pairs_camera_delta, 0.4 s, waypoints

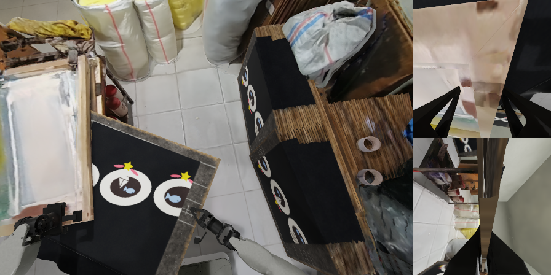R -60 321 931, -82 -54 22, -4 -32 -95, 6. L -607 339 893, -14 21 97, 16 97 -19, 77. Base. Camera 1716, -3 -32 -95

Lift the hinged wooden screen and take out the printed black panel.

R: position x=+0 y=+0 z=+0 grip=-6 | L: position x=+8 y=-3 z=-20 rotation rx=+3.5 ry=+0.3 rz=+1.2 grip=-1 | base forward=+0 left=+0 turn_left=+0.0
